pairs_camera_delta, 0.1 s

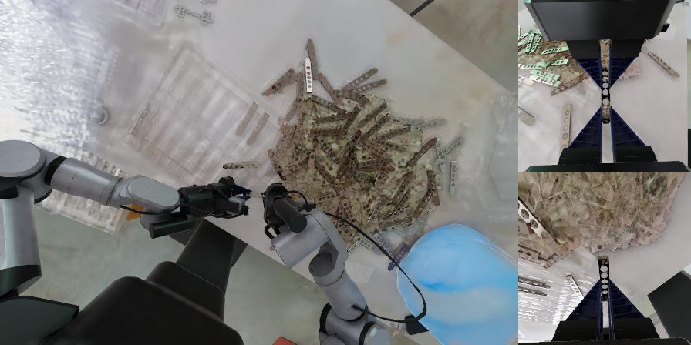R 20 76 720, -18 -19 96, -9 98 18, 15. L -32 70 728, 76 -4 65, -9 98 17, 15. Camera 756, 0 18 -98

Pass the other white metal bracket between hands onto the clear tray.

R: position x=+1 y=+1 z=+2 rotation rx=-0.6 ry=+0.1 rz=+0.0 grip=+19 | L: position x=+0 y=-2 z=+0 rotation rx=+0.2 ry=+0.0 rz=-0.1 grip=-15
